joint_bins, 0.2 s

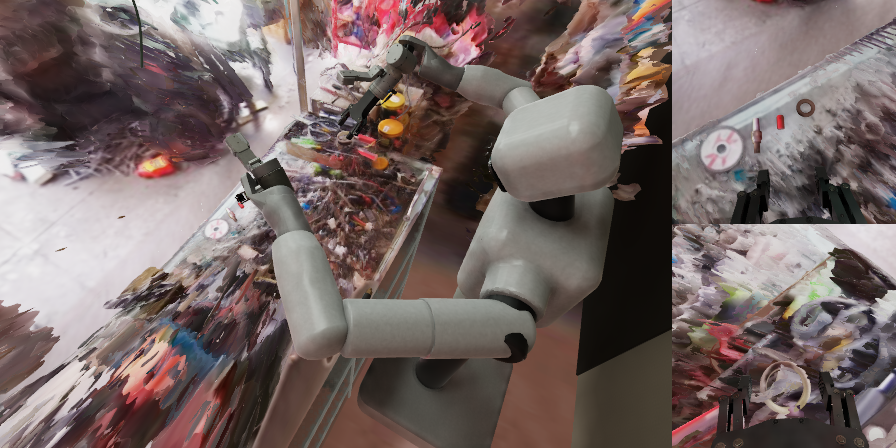R joints 71 59 -60 -77 36 45 59, 564 -265 115, 41 52 -75, 79 -61 1, 63. L joints -104 34 102 -76 -121 44 24, 639 111 138, 61 -27 -74, -40 -92 0, 42. Camera 121 545 865, 30 -51 -80, -86 -51 0

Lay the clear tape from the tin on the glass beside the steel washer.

126 128 128 128 129 126 126 221 128 128 128 128 128 128 128 151
